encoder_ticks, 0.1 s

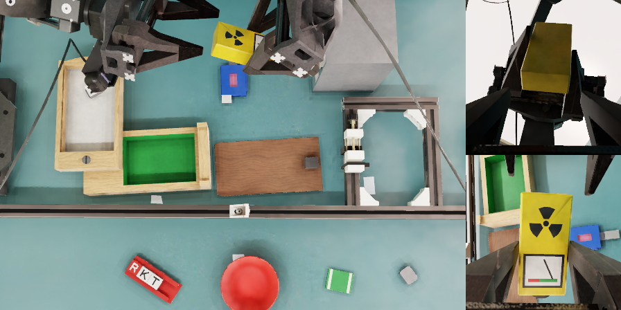R joints -22 1 14 37 47 -29, 84 -4 216, -22 63 -75, 94 -8 -34, 40. L joints 35 0 53 55 -64 128, 92 66 220, -22 -97 -4, 91 -19 -38, 56. Camera -162 14 804, 18 1 -98, 1 -100 -1
1802,2064,2205,2473,2585,1719,40,2442,2052,2648,2674,1316,3502,56

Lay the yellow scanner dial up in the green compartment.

1802,2064,2205,2474,2585,1719,0,2466,2034,2668,2692,1307,3492,57
